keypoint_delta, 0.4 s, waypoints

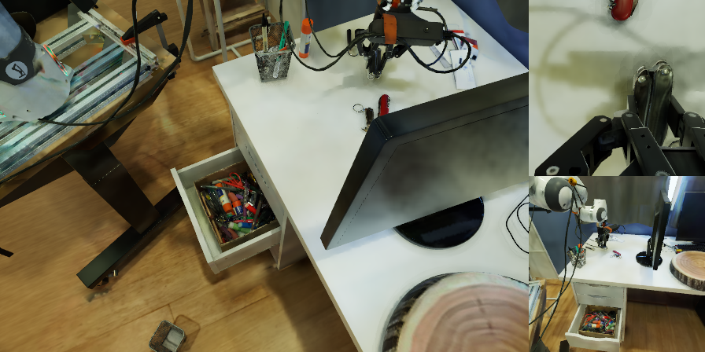R 276 621 641, 2 100 0, -99 2 11, 32. Camera 662, 0 89 46, 100 0 0

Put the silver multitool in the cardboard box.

R419455436469501499535500506
